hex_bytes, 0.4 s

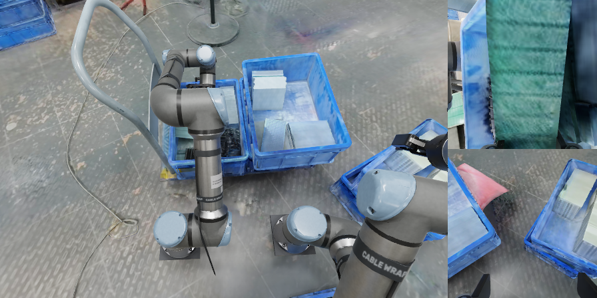R 467 534 279, 24 87 44, 88 0 -48, 88. L -92 951 673, -2 54 -84, 2 84 54, 48. Camera 1261, -1 88 48, 100 1 0

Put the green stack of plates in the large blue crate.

80080080080080080000081C7A96AA547803806E7E
